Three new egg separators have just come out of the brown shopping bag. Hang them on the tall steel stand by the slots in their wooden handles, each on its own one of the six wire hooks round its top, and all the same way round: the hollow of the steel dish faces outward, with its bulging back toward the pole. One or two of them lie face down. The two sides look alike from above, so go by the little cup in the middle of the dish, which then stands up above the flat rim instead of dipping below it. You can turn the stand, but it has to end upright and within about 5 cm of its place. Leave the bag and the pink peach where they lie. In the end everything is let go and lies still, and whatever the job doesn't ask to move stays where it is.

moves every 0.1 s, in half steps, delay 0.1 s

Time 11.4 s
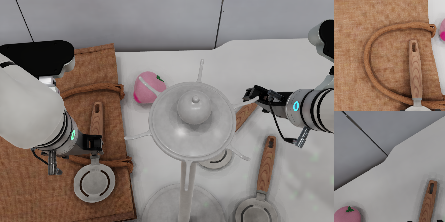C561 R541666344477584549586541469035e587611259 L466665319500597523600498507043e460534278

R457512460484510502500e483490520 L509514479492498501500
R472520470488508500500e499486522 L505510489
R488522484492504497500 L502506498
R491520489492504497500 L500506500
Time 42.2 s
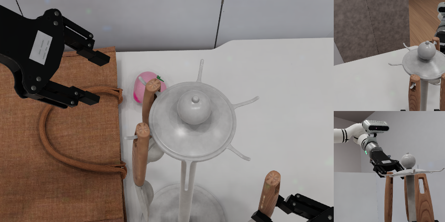C561 R527614284421484558559501581023e603604191 L484595310575566496483513402041e417549263

R498494500
hold
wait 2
R496480501
R494464503500498502490
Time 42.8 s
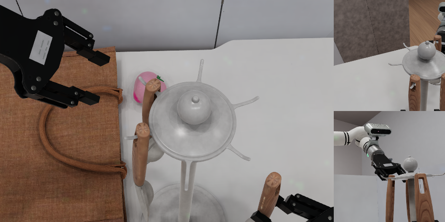C561 R526612284421483559560500580023e603604191 L484595310575566496483513402041e417549263

R487466504
R483480508
R478490511
R476494515
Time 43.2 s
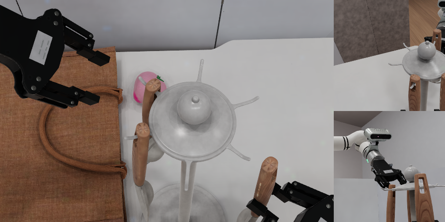C561 R524608286420483558559501581023e604604192 L484595310575566496483513402041e417549263

R478496515
R480496514
R487498508
R489498507
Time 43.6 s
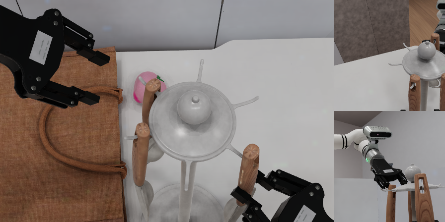C561 R520608289420482558559501581023e603607194 L484595310575566496483513402041e417549263

R487500508
R487502506
R492506503
R496510501e505502509
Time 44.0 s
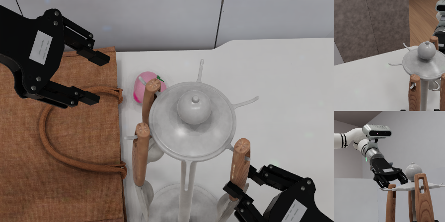C561 R519609290421482558559501581023e602608196 L484595310575566496483513402041e417549263

R496510499e507502509
R496508498
R498502498
R498500500
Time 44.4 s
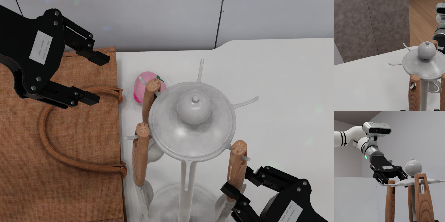C561 R518610290421482558559501581023e603608197 L484595310575566496483513402041e417549263

hold
hold
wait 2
R498500498500500500519
R500500498500500500519
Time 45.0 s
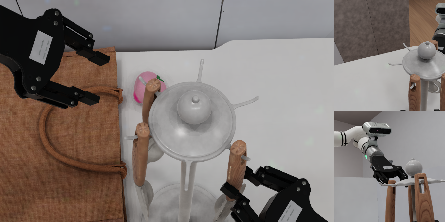C561 R518610290420482558559501581025e603608197 L484595310575566496483513402041e417549263

R500500500500500500516
hold
hold
hold
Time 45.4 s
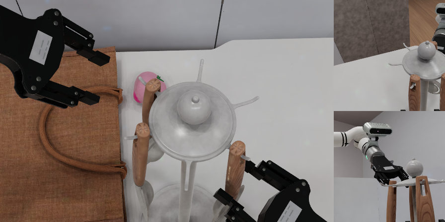C561 R518610290420482558559501581041e603608196 L484595310575566496483513402041e417549263

hold
R515504490
R529506479
R538512475
R536512474
R529512478
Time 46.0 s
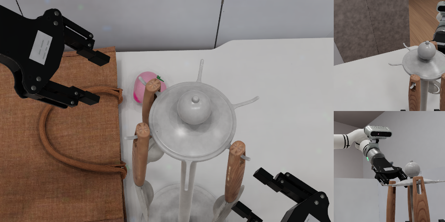C561 R524611286420481558559501581041e604605193 L484595310575566496483513402041e417549263

R522508483
R520506486
R517506490
R513506490
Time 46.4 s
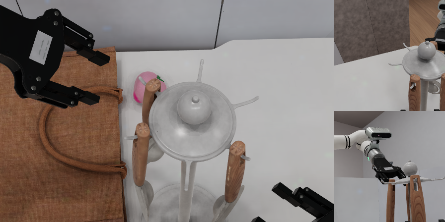C561 R528612283420482558559501581041e606603191 L484595310575566496483513402041e417549263

R511504489
R513504492
R513506492
R509504493
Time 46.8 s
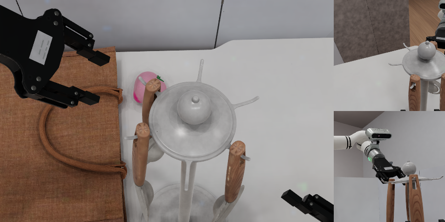C561 R531612281420482558559501581041e606602190 L484595310575566496483513402041e417549263

R504502497
hold
hold
hold
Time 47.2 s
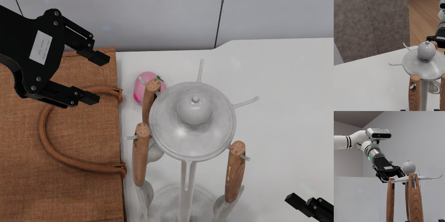C561 R531613281420482558559501581041e606601189 L484595310575566496483513402041e417549263

hold
hold
hold
hold
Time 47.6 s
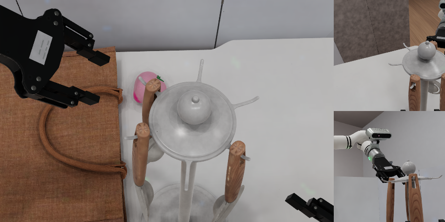C561 R531613281420482558559501581041e606601189 L484595310575566496483513402041e417549263

hold
hold
hold
hold
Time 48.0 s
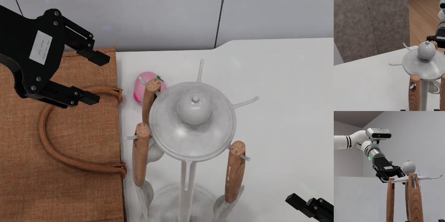C561 R531613281420482558559501581041e606601189 L484595310575566496483513402041e417549263

hold
hold
hold
hold
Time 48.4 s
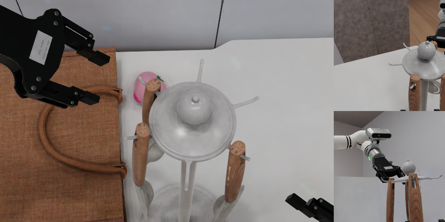C561 R531613281420482558559501581041e606601189 L484595310575566496483513402041e417549263

done
